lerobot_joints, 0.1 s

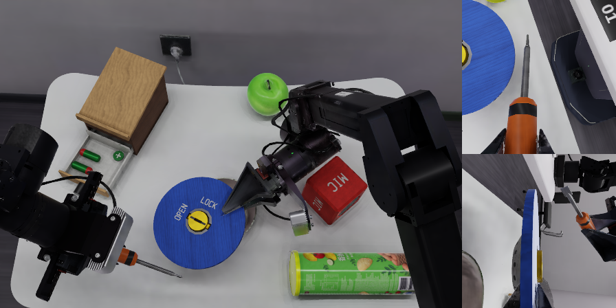R joints 23 145 98 -85 -72 138, 277 -14 114, -56 81 -20, -6 20 98, 8. L joints -15 78 46 -54 37 95, 192 150 167, -13 -60 -79, -95 31 -8, 20. Camera 7 0 865, 43 -2 -90, 0 -100 2
{"right_j1.pos": 22.8, "right_j2.pos": 145.2, "right_j3.pos": 97.9, "right_j4.pos": -85.2, "right_j5.pos": -72.5, "right_j6.pos": 138.2, "right_grip.pos": 9, "left_j1.pos": -14.5, "left_j2.pos": 78.0, "left_j3.pos": 46.5, "left_j4.pos": -53.9, "left_j5.pos": 36.6, "left_j6.pos": 94.7, "left_grip.pos": 22}

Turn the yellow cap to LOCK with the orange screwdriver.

{"right_j1.pos": 23.5, "right_j2.pos": 145.6, "right_j3.pos": 97.5, "right_j4.pos": -83.6, "right_j5.pos": -69.9, "right_j6.pos": 140.2, "right_grip.pos": 0, "left_j1.pos": -22.2, "left_j2.pos": 72.9, "left_j3.pos": 52.9, "left_j4.pos": -59.7, "left_j5.pos": 27.8, "left_j6.pos": 85.2, "left_grip.pos": 0}
